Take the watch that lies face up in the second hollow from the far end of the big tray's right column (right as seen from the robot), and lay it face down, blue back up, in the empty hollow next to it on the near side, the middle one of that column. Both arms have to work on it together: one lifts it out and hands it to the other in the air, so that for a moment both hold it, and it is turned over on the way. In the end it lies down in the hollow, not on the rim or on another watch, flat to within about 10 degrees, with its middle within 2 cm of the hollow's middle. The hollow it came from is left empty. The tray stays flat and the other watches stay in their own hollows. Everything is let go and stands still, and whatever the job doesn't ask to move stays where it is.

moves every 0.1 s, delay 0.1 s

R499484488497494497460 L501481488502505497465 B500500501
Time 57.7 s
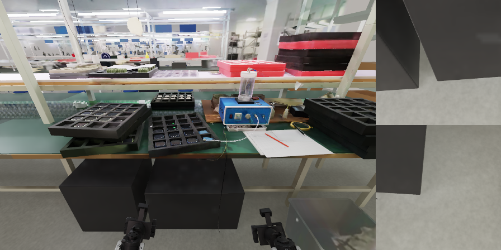C525 R587689366507564577599487501089e578654216 L442682371493560579599516497089e446653218 E500527

R497470474495488495460 L503463475504511494465
R499455470495484493462 L501452468506514494478
R503458469494485491483 L496456466504513495500
R498456473494484491500 L502457467504514494500
R491455475494483492500 L505454469505514494500
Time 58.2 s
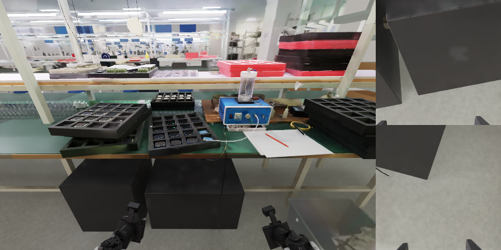C525 R584672355497571570595480526037e594650210 L443660359517552584597506477054e433650207 E500527

R489451477493484492500 L506453470505514494500
R490450478492486492500e419512507 L507451470504514494500
R479447477489485493500e416518518 L506449472505513494500
R471440471486481493500e440514526 L508449474505514494500
R474428471486480490500e468507537 L509451474505514493500e469483488
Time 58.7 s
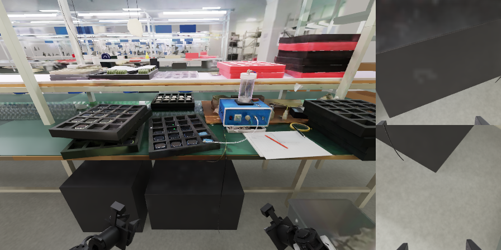C525 R579661349489576565585474545037e595651211 L445640347539543582591498458054e421645198 E500527

R479419473487479488500e494500548 L510451475505514494500e469483491
R485433477489483490500e492500541 L506471484503509497500
R481431478489482490500e509495550 L506470486503508497500
R477429481489481490500e542474551 L510460482503511494500
R474428485493478490500e562456548 L511448478504514493500
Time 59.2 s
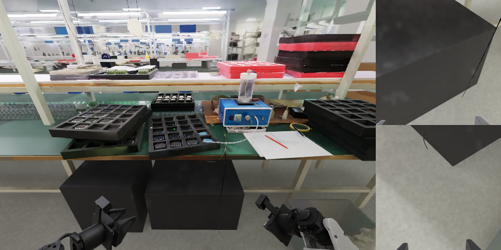C525 R571642343484584552571473566037e592650222 L448620338557532575581494441054e411639196 E500527

R485444491494486491500e551452532 L507466487503509496500e488462491
R488450493497485491500e552446528 L506464488503508496500e488460492
R491467496495492494500 L506477491501506497500
R489466499498489496500 L508465488502509496500
R491477499497494497500 L505475492501506497500
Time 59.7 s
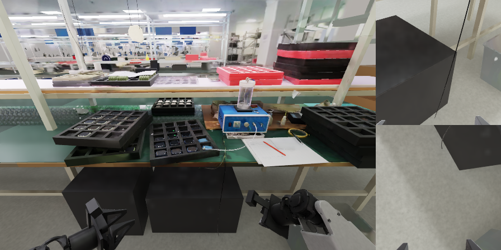C525 R563632340482589542550471582037e610644235 L452614332571522567570492429054e407637193 E500527

R495484498495498497500 L503486495500503498500
R495473501498495496500 L505475492501505497500
R490479497495495497500 L506478492501505497500
R485468499496489496500 L509462490503508495500
R494470504497496496500 L506473493502506497500
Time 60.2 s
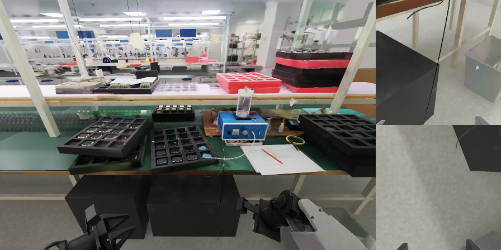C525 R557637339482592534539474589037e617639240 L454616328578517560562492422054e406636191 E500527

R486465502497490496500 L508464490502509496500
R493473503497496495500 L504475494501505497500
R483469501495489496500e516446529 L508463491503508495500
R490472505496496496500 L507472494502506497500
R481467504496489496500e513443535 L509463491502509495500
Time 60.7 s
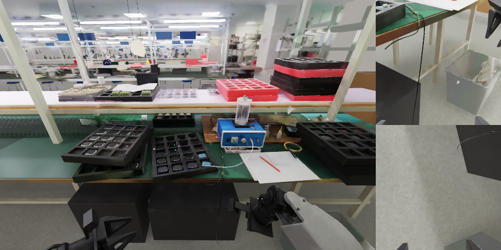C525 R550640339484595526524479595037e622632250 L457615324586508550551492414054e406636192 E500527

R488471505497495495500 L506473495501506497500
R480467504494491494500e509441538 L508460494503508496500
R474458509494488493500 L512449492505511494500
R466454513492484492500e506415570 L515439491506514492500
R460449520493482490500e499403584 L515437493506514493500
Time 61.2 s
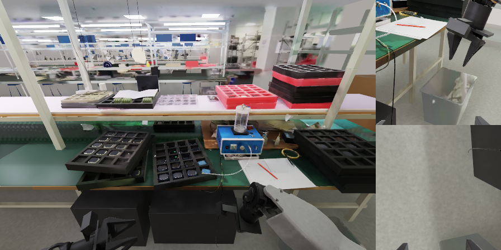C525 R542641340486597518510484598037e625625263 L461609320593498536536493407054e405637196 E500527

R457455522492482490500e493406589 L513444495505512494500
R454463523491480489500e487408592 L511452497504510495500
R454468525491480489500e482412591 L510462498503508496500
R460472523492482489500e483418582 L508476498502506497500
R460473524493483490500e479421578 L507480498502505498500
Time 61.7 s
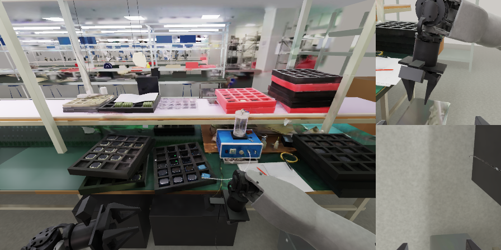C525 R534637344490599511498489599037e625612279 L466595319597489521521498402054e403637205 E500527

R462475525493483490500e476425572 L507482498501505498500
R466474527495485491500e475428566 L506482499501505498500
R470477525496487492500e476433558 L505484498502504498500
R474480522496489493500e478439549 L505488498501504498500
R478482519497491494500e481445541 L505490498500504498500
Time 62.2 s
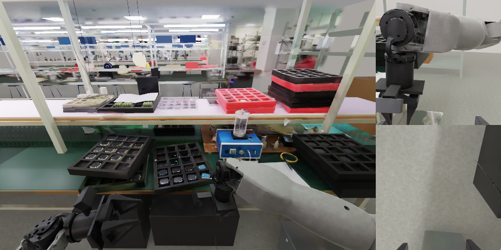C525 R525634348495600504485495599037e621598294 L468587319598485515515500401054e402637211 E500527

R482484517498492495500e484452533 L504491499500503499500
R485486514499494497500e487460526 L503491499
R488488512499495498500e489468519 L503492499500502499500
R491490508500497499500 L504491498500503498500
R494493504 L503494499
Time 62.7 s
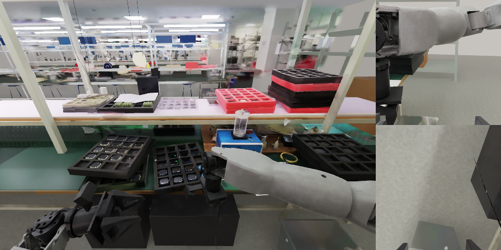C525 R520630354501600501476499597037e616583305 L469583318598483512512501401054e402637214 E500527

R496500498e498495502 L502497499
R497502496e499496501
R498501497
R498498499
R497498499
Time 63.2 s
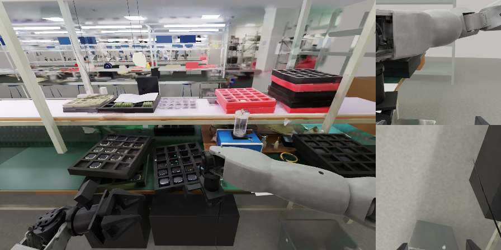C525 R519630354501600501475500597037e615581306 L470582318598483510510500401054e402638215 E500527

R498499498
R498500498
hold
hold
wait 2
E501656
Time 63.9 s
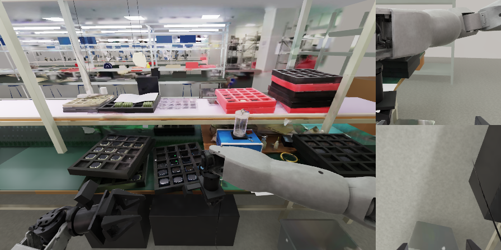C525 R519630354501600500475500597037e615581306 L470582318598482510510500401054e402637215 E500530

E501656
E500615
E500541
hold
hold
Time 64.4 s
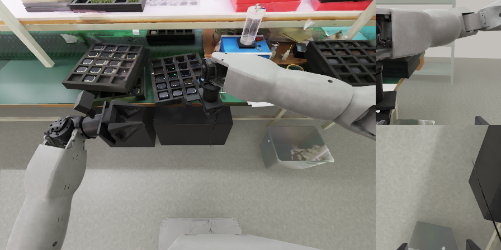C556 R517625353500600500474500596037e614576307 L469578316598482511511500401054e402633213 E500558

B505500500
B510500500
B515500500
B518500500
B519500500
B520500500
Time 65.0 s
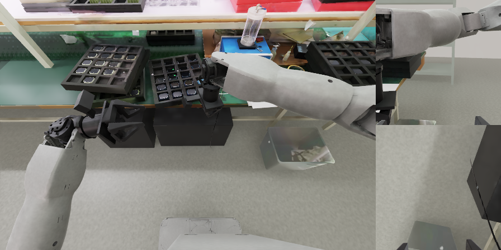C556 R517625353500600500474500596037e614576306 L469578316598482511511500401054e402633213 E500558

B520500500
B520500500
B520500501
B520500500
B520500500
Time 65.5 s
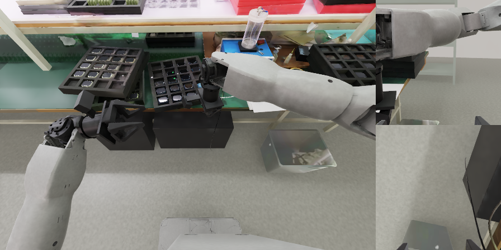C556 R517625353500600500474500596037e614576306 L469578316598482511511500401054e402633213 E500558

B520500500
B520500500
B520500500
B520500500
B519500500
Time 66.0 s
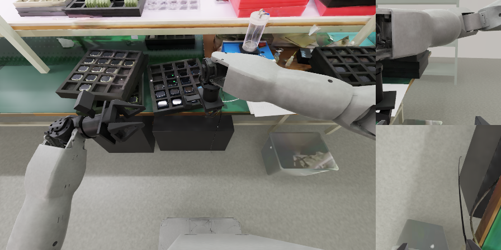C556 R517625353500600500474500596037e614576306 L469578316598482511511500401054e402633212 E500558

B519500500
B519500500
B520500500
B520500500
B520500500
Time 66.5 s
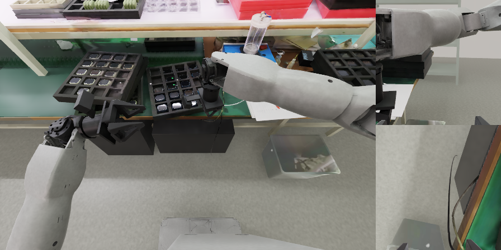C556 R517625353500600500474500596037e614576306 L469578316598482511511500401054e402633212 E500558

B520500500
B520500500
B520500500
B520500500
B520500500
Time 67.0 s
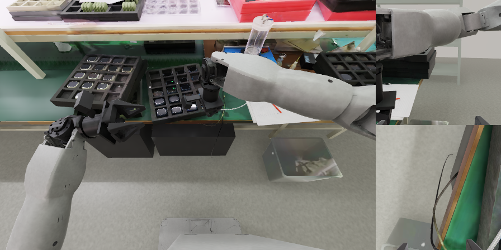C556 R517625353500600500474500596037e614576306 L469578316598482511511500401054e402633212 E500558

B520500500
B520500500
B520500500
B520500500
B520500500
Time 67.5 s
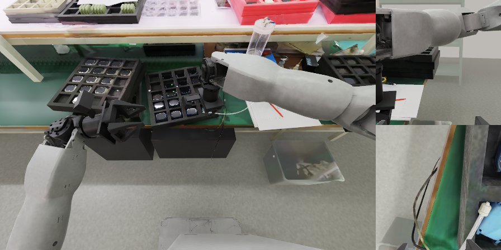C556 R517625353500600500474500596037e614576306 L469578316598482511511500401054e402633212 E500558

B519500500
B519500500
B519500500
B520500500
B520500500
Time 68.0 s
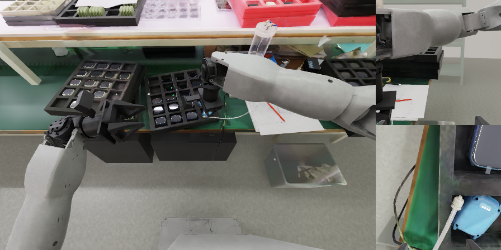C556 R517625353500600500474500596037e614576306 L469578316598482511511500401054e402633213 E500558

B520500500
B520500500
B520500500
B520500500
B520500500
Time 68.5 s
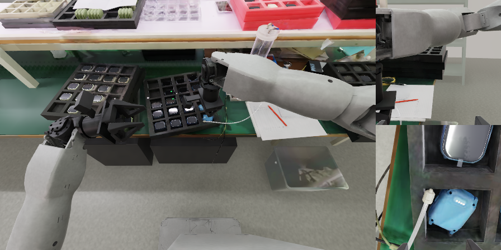C556 R517625353500600500474500596037e614576306 L469578316598482511511500401054e402633213 E500558

B520500500
B520500500
B520500500
B520500500
B520500500
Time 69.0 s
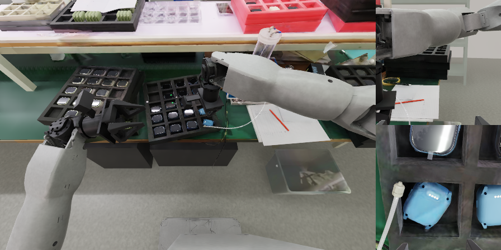C556 R517625353500600500474500596037e614576306 L469578316598482511511500401054e402633212 E500558

B519500500
B519500500
B519500500
B520500500
B520500500
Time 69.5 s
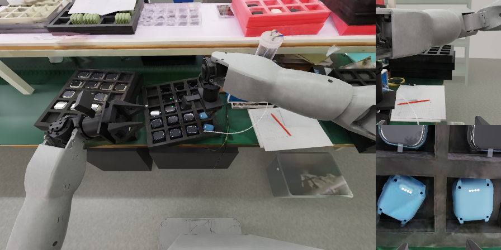C556 R517625353500600500474500596037e614576306 L469578316598482511511500401054e402633213 E500558

B520500500
B520500500
B520500500
B520500500
B520500500
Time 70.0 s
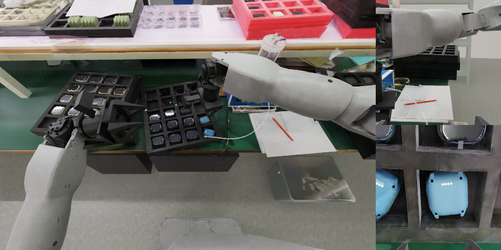C556 R517625353500600500474500596037e614576306 L469578316598482511511500401054e402633213 E500558

B520500500
B520500500
B520500500
B520500500
B520500500
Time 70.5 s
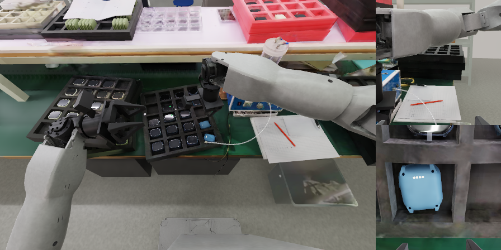C556 R517625353500600500474500596037e614576306 L469578316598482511511500401054e402633212 E500558

B520500500
B519500500
B519500500
B519500500
B520500500
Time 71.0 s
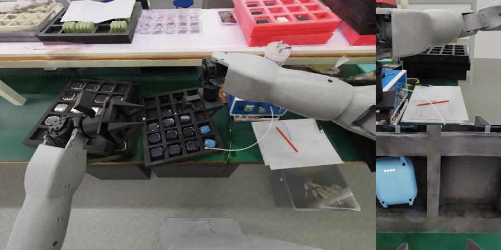C556 R517625353500600500474500596037e614576306 L469578316598482511511500401054e402633213 E500558

B520500500
B520500500
B520500500
B515500500
B510500500
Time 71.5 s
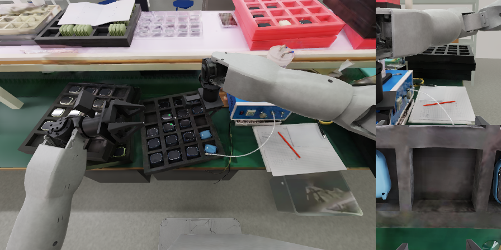C556 R517625353500600500474500596037e614576306 L469578316598482511511500401054e402633212 E500558

B505500500
hold
hold
hold
R494501513500499500500
R488503526500498500500
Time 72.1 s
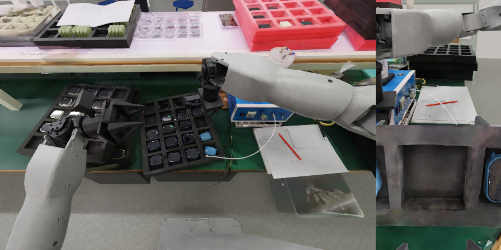C556 R517625354501600500473500596037e613576307 L469578316598482511511500401054e402633213 E500558

R483507533500497500500
R482507528e476488514
R487505518e484484512
R495505513
R497506511
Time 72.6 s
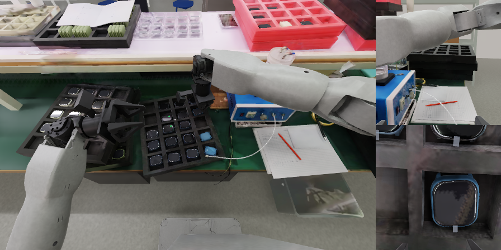C556 R511630366501600500471500596037e604574311 L469578316598482511511500401054e402633213 E500558

R497513506
R497514504e495498502
R497512501e496495503
R499508500
R499501503
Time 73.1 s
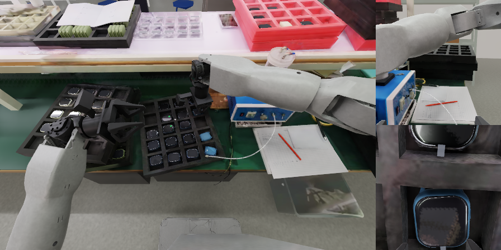C556 R510637367501600499471501596037e602575312 L469578316598482511511500401054e402633213 E500558

R500503503
R500506501
R500506501
R499504499
Re500496501
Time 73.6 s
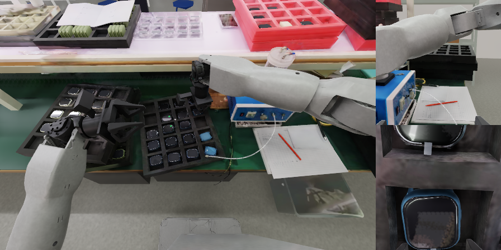C556 R510638369501600500471500596037e602575312 L469578316598482511511500401054e402633213 E500558

Re500494501
hold
R500497501
R500497501
R500498501
R500498501
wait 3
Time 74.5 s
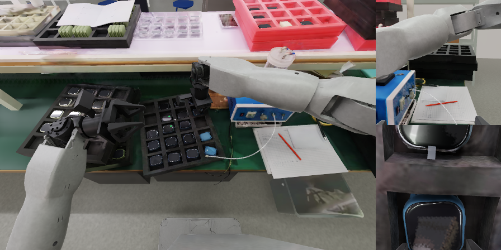C556 R510639368501600500471500596037e602574312 L469578316598482511511500401054e402633213 E500558

hold
R500499499500499500511
R500498498500499500511
R500501499500499500507
R501505500
R501505500
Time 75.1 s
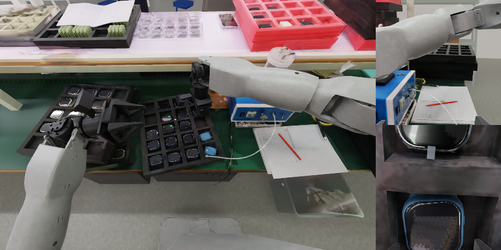C556 R510639369500600501470500595047e602574312 L469578316598482511511500401054e402633213 E500558

R500504499500500500496
R501504499
R501504499
R501502499
hold
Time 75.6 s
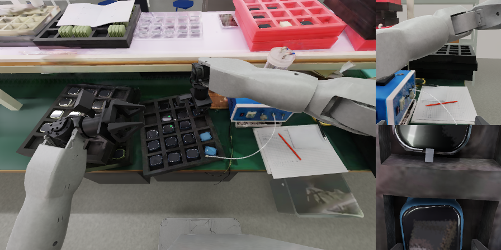C556 R510640368500600501470499595044e602575312 L469578316598482511511500401054e402633213 E500558

hold
hold
R501501499
R501501499
R500501499
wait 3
R500501500
R501503500
R501502499500500500495
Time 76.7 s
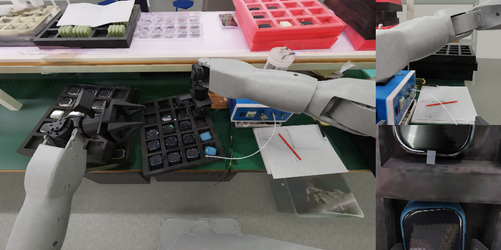C556 R510641368500600501470499595044e602575312 L469578316598482511511500401054e402633213 E500558

R500501499500500500495
R500499500500500500490
R500498501500500500490
R500499500500500500490
R500499500500500500495
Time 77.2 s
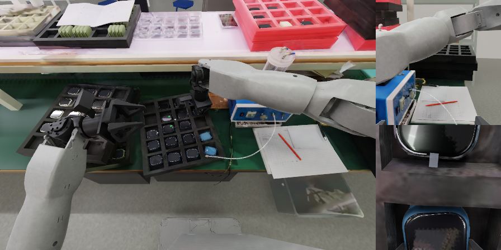C556 R510641368500600500470500595038e602576312 L469578316598482511511500401054e402633213 E500558

R500498500500500500495
R500483501500500500495
R499469502500500500505
R499467504
R498468495500501507500
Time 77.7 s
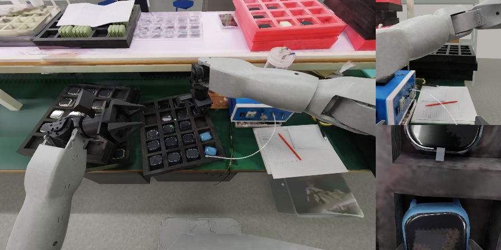C556 R510638368501600499470501595038e603575312 L469578316598482511511500401054e402633212 E500558

R499474483498502513500
R503485473496502516500
R507496471495502517500
R505498470494502518500
R505496471494502518500
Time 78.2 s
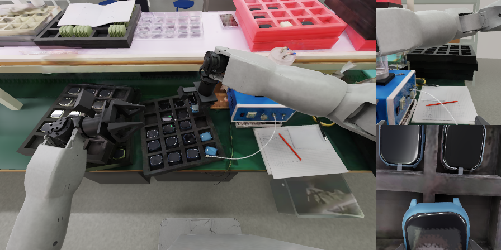C556 R508626359476597497472496596038e614578306 L469578316598482511511500401054e402633213 E500558

R503492471495502518500
R502491471495502518500
R502491471495502519500
R503492472495502519500
R503491472495501518500
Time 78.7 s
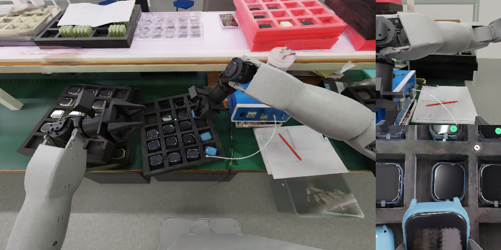C556 R508620347445583492477494597038e626590292 L469578316598482511511500401054e402633213 E500558

R502489473495501518500e521517468
R501486475495502518500
R502484476495502518500
R503481478496502518500 L509502502
R502482478495501518500 L518504504
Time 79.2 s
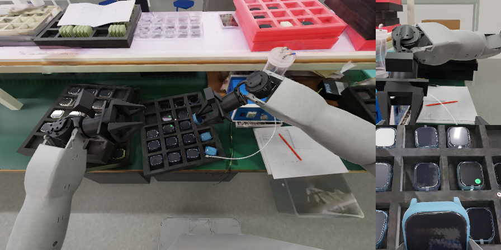C556 R507611334419558488481494598038e635600276 L470578316598482511511500401054e403633213 E500558

R501482479495501518500 L523504505
R501480482495502519500 L522502505
R501477484495502519500 L522500505
R501477485495501518500 L523500505502500500500
R501475488496501518500 L523499504
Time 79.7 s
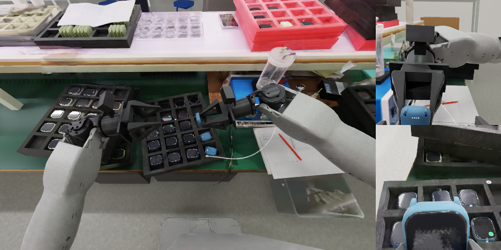C556 R507600326405527487485496599038e639607264 L481582319598484511511499401054e406635216 E500558

R501473490496501519500 L523498504
R501484495497501511500e496512486 L513496502
R500487496497501509500e494513488 L512496502
R498482497497501511500 L513497503
R498479495498501513500 L515497503
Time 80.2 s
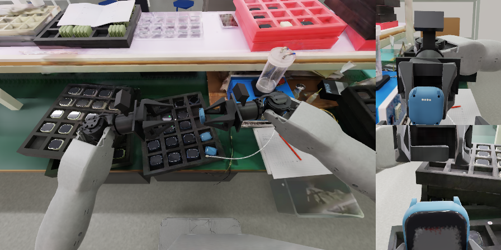C556 R508590323401504488488498599038e638612257 L489582320598484511511500401054e410637219 E500558

R499488497499501507500 L509496501
R500491498499500506500 L506496501
R500489500499500506500 L507497501
R500487500499500507500 L508497501
R500489500499500506500 L507497501
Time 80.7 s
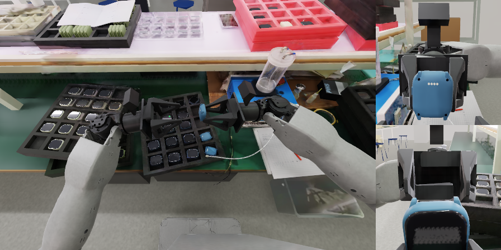C556 R507586322401493489489499599038e637615254 L493581321598483510511501401054e411638221 E500558

R501490500499501506500 L507497501
R500490500498501505500 L507497501
R500491500499501505500 L506497501
R500493500500500503500 L503497501
R500495500 L501498501
